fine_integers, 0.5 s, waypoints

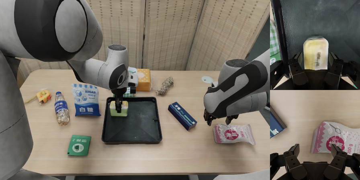R 401 -352 91, -1 -17 -99, 3 -98 17, 70. L 489 112 67, -2 0 -100, -100 -4 2, 60. Camera -73 26 722, 72 1 -69, 5 -100 3
40129,-35248,9070,29689,450,-186,7036,48922,11221,6749,22555,-21696,-296,6030

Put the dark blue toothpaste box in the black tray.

43896,-27856,10697,30432,5395,-27,8500,50462,10657,7033,22802,-21560,29,6782
